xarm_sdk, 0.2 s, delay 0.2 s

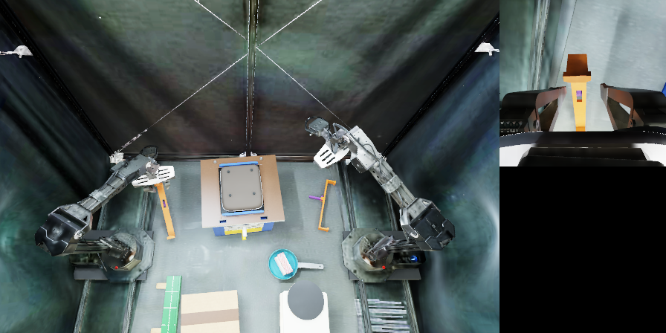R 258 -259 312, 15 9 -98, -63 78 -2, 23. L 230 344 126, 2 -1 -100, 26 -97 1, 40. Camera -223 18 1238, 45 -2 -90, 0 -100 2
right.set_servo_cartesian([257.8, -258.8, 312.3, -178.6, 10.2, -141.0])
right.set_gripper_position(322)
left.set_servo_cartesian([230.2, 343.6, 126.5, 179.2, -1.0, 14.8])
left.set_gripper_position(551)

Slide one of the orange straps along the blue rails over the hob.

right.set_servo_cartesian([254.1, -242.4, 307.3, -179.7, 10.0, -138.7])
right.set_gripper_position(308)
left.set_servo_cartesian([229.2, 348.4, 122.4, 179.9, -0.5, 15.3])
left.set_gripper_position(560)
